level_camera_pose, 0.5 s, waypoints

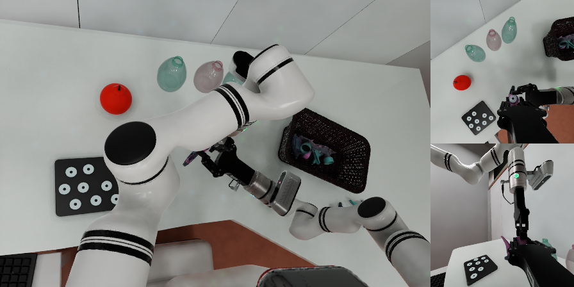R 219 681 196, -87 -11 48, 49 0 87, 31. L 213 658 200, 1 100 -1, 87 -2 -49, 33. Camera 861, 32 91 28, 94 -34 0
R555670299413489548549500587031 L553664300501600499587498451033

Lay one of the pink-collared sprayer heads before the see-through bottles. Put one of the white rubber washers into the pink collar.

R555670299413489548549500587000 L550664302502600499587498451032
